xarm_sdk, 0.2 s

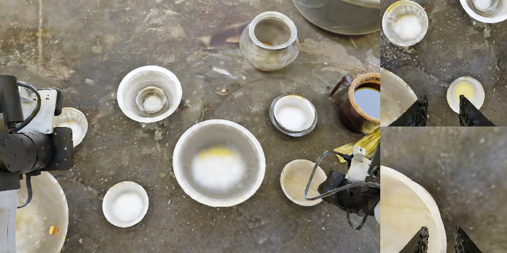R 226 -304 45, 30 13 -94, -44 -86 -26, 25. L 279 255 281, 43 -4 -90, -1 -100 3, 29. Camera 57 34 825, 42 -2 -91, -5 -100 0
right.set_servo_cartesian([226.3, -304.1, 44.8, -164.7, -11.8, -30.1])
right.set_gripper_position(231)
left.set_servo_cartesian([278.9, 254.5, 280.7, 177.8, -25.4, 0.1])
left.set_gripper_position(265)

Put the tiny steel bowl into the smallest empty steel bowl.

right.set_servo_cartesian([226.8, -302.5, 47.8, -163.9, -12.1, -29.7])
right.set_gripper_position(235)
left.set_servo_cartesian([315.1, 242.1, 252.5, 177.1, -25.2, 4.0])
left.set_gripper_position(225)
